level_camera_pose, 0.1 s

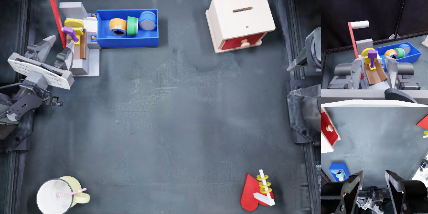R 253 454 133, -43 90 -1, 2 -1 -100, 39. L -251 588 273, 31 35 88, 95 -3 -32, 43. Camera 744, 0 98 18, 100 0 0
R563614283457590499502499400039 L437647318531535588595497468043

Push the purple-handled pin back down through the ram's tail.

R563614283457590499502499400040 L435638314530534589595497469044
